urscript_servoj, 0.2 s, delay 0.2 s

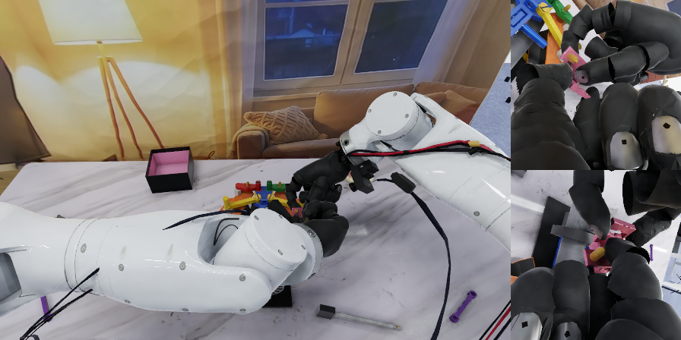R joints -30 -54 30 -70 14 5 70, 451 -96 228, -76 44 -47, -59 -18 79, 13, tips -50 -117 188, -40 -138 195, -50 -116 104, -25 -109 113, -14 -106 108. L joints 24 -70 1 -112 95 -35 -43, 423 -106 239, 78 17 -60, 14 -98 -11, 23, tips -19 120 208, -7 141 205, -23 116 122, -2 109 119, 11 106 111. Camera 88 -19 703, 71 2 -70, 1 -100 -2
servoj([-0.5201, -0.9360, 0.5234, -1.2209, 0.2446, 0.0918, 1.2186]) # right
rq_move(219) # right
set_thumb([-0.050, -0.117, 0.188]) # right
set_index([-0.040, -0.138, 0.195]) # right
set_middle([-0.050, -0.116, 0.104]) # right
set_ring([-0.025, -0.109, 0.113]) # right
set_little([-0.014, -0.106, 0.108]) # right
servoj([0.4240, -1.2172, 0.0187, -1.9488, 1.6595, -0.6028, -0.7461]) # left
rq_move(194) # left
set_thumb([-0.019, 0.120, 0.208]) # left
set_index([-0.007, 0.141, 0.205]) # left
set_middle([-0.023, 0.116, 0.122]) # left
set_ring([-0.002, 0.109, 0.119]) # left
set_little([0.011, 0.106, 0.111]) # left

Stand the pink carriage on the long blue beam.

servoj([-0.5189, -0.9385, 0.5231, -1.2167, 0.2443, 0.0914, 1.2221]) # right
rq_move(185) # right
set_thumb([-0.053, -0.114, 0.189]) # right
set_index([-0.043, -0.144, 0.199]) # right
servoj([0.4262, -1.2171, 0.0171, -1.9512, 1.6567, -0.6040, -0.7489]) # left
rq_move(255) # left
